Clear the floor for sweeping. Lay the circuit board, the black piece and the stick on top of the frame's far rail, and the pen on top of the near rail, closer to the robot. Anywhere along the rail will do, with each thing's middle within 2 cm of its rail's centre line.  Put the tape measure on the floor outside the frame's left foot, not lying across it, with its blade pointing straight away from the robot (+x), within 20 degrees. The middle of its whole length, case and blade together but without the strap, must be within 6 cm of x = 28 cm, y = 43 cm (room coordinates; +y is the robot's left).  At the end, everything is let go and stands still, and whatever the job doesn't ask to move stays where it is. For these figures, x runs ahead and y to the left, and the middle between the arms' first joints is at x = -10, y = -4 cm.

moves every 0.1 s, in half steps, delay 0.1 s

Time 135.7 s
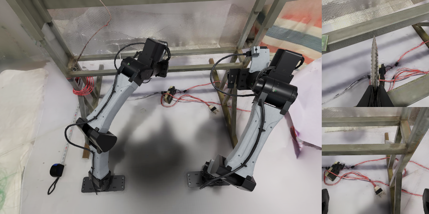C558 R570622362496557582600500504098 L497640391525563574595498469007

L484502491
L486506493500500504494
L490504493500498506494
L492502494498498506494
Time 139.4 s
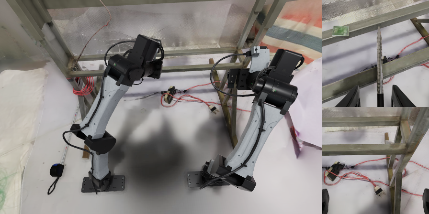C558 R570622362496557582600500504098 L489629379523564573596499471033

L420478471502496494500
L420484471
L420478467502498496500
L422480467502498498500
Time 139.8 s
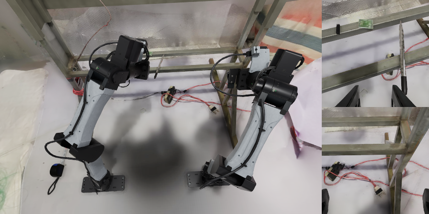C558 R570622362496557582600500504098 L477626376521564574597497475033

L418486471502496498500
L416488469502496500500
L416490467500496500500
L418488465500496500500
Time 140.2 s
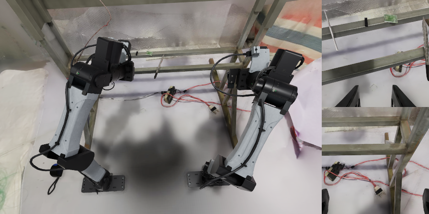C558 R570622362496557582600500504098 L463624373517563576598497481033

L418494463500496502500
L418496463502494502500
L422498463502496502500
L422498461504494502500
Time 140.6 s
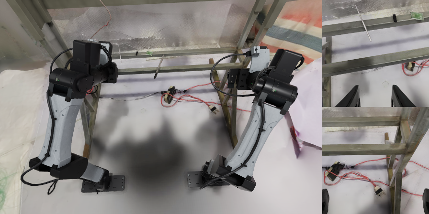C558 R570622362496557582600500504098 L448623369511563577599497488033

L424498462504496502500
L428498464504496502500
L428498464506496502500
L436502464504496502500
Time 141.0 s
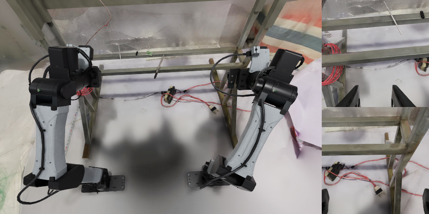C558 R570622362496557582600500504098 L433622364504562579600498496033

L446502465504498502500
L460502470504500502500
L469504476504500502500
L477504481
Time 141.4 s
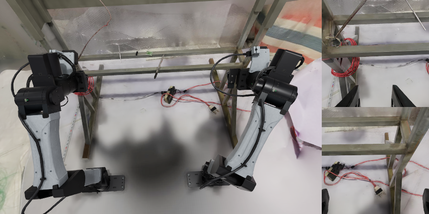C558 R570622362496557582600500504098 L423622360498560580600499502033

L481504483502502500500
L485502483
L489502485502502500500
L491502483
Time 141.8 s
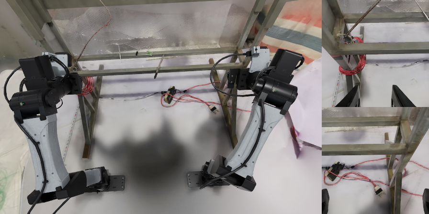C558 R570622362496557582600500504098 L418622358496560580600500505033

L491504483502502500500
L489504485
L495502488502502500500
L501502490
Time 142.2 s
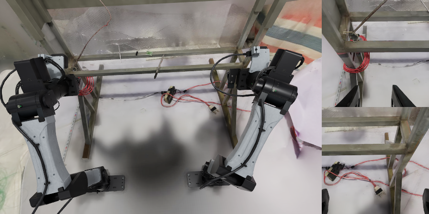C558 R570622362496557582600500504098 L415622357495559580600500506033

L502502492
L502502492
L502500492
L504500492
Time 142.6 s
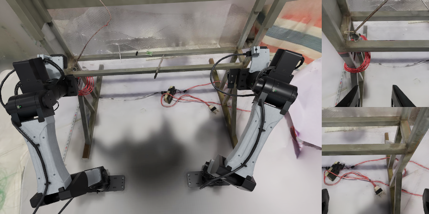C558 R570622362496557582600500504098 L415623356495560580600500506033

L504500492
L504500492
L504500492
L504500492
L502500494
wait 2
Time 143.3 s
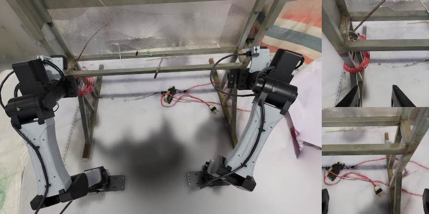C558 R570622362496557582600500504098 L416622355496559581600500505033

hold
hold
hold
hold
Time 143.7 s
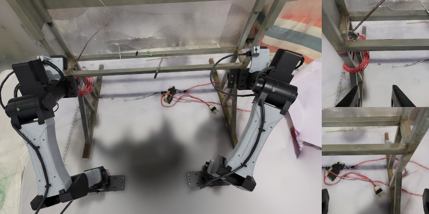C558 R570622362496557582600500504098 L416623355496559581600500505033

hold
hold
hold
hold
